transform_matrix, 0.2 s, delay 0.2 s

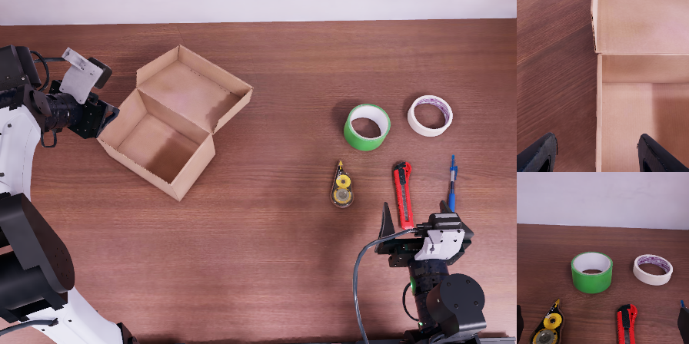R 235 -241 175, 99 0 -16, 1 -100 3, 94. L 462 310 143, 51 -37 -77, -57 -82 2, 50. Camera 31 27 897, 36 -1 -93, -2 -100 0
right matrix: 0.159 0.008 0.987 0.235 0.028 -1.000 0.004 -0.241 0.987 0.027 -0.159 0.175; gripper: 0.094
left matrix: 0.639 -0.573 0.512 0.462 -0.434 -0.819 -0.375 0.310 0.635 0.017 -0.773 0.143; gripper: 0.050

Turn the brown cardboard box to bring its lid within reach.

right matrix: 0.159 0.008 0.987 0.235 0.028 -1.000 0.004 -0.241 0.987 0.027 -0.159 0.176
left matrix: 0.628 -0.581 0.517 0.465 -0.441 -0.814 -0.379 0.310 0.641 0.010 -0.767 0.145
